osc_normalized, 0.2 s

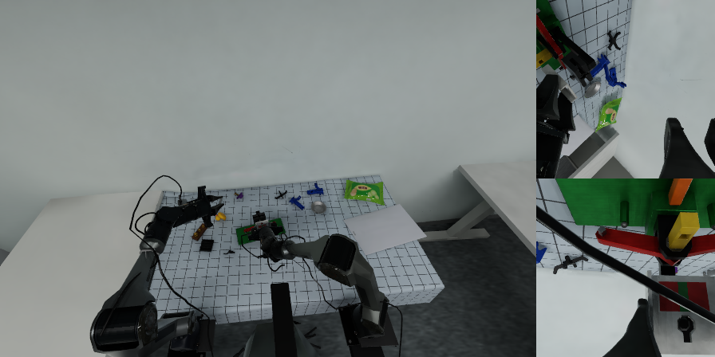R 350 34 141, 75 17 -64, -22 98 0, 55. L 359 186 336, 67 -53 -52, 66 11 74, 22. Camera -113 7 984, 66 -1 -75, -5 -100 -3

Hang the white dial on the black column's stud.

[0.009, 0.013, -0.002, 0.000, 0.000, 0.000, 0.70, 0.000, 0.000, 0.000, 0.000, 0.000, 0.000, 0.57]
